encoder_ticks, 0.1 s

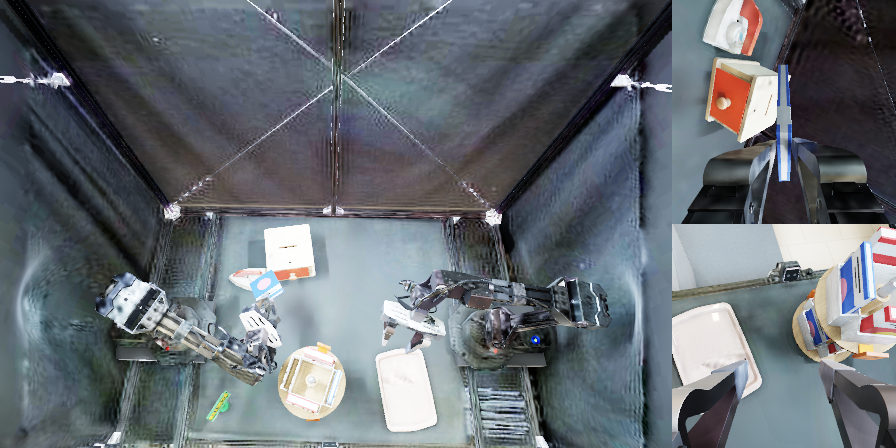R joints -6 -22 17 31 77 94, -79 -152 313, -47 33 -82, 27 94 22, 51. L joints -26 1 26 53 101 121, 51 176 235, 90 4 -43, 39 38 84, 10. Camera -224 9 1256, 44 -1 -90, 1 -100 2
1975,1801,2238,2404,2925,3122,51,1754,2057,2341,2654,3200,3430,10

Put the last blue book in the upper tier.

1988,1716,2317,2407,2923,3117,52,1732,2043,2264,2598,3245,3413,0
